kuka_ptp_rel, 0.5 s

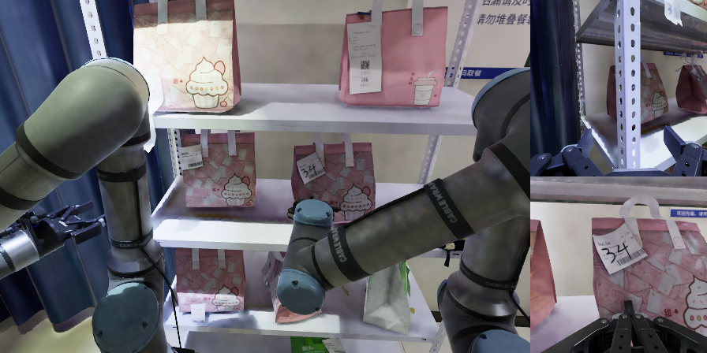R joints -5 -97 -125 -137 -5 178, 431 -2 482, 100 -1 0, -1 -100 0, 0. L joints 24 -86 -130 -144 49 179, 250 534 517, 91 -42 0, -42 -91 0, 88. Camera -349 10 966, 87 14 -47, 16 -99 0

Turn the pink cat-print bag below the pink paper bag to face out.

R: PTP_REL {A1 -0.63, A2 -0.76, A3 0.88, A4 -0.34, A5 -0.63, A6 0.21}
R: GRIP(0.0)
